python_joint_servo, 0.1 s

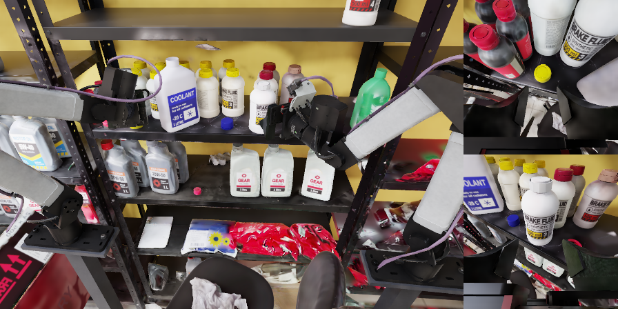R joints 49 93 35 59 16 -1, 333 -89 72, 84 55 3, 54 -84 1, 87. L joints -27 64 36 -3 -41 -21, 325 347 50, 88 29 -39, 31 -95 -1, 56. Camera -381 -48 460, 80 10 -59, 12 -99 -1
right.servo_j([0.853, 1.621, 0.615, 1.035, 0.279, -0.019])
right.gripper.move(0.087)
left.servo_j([-0.480, 1.125, 0.629, -0.045, -0.718, -0.363])
left.gripper.move(0.056)

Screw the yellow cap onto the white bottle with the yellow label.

right.servo_j([0.854, 1.622, 0.624, 1.034, 0.278, -0.018])
left.servo_j([-0.480, 1.125, 0.629, -0.047, -0.718, -0.363])
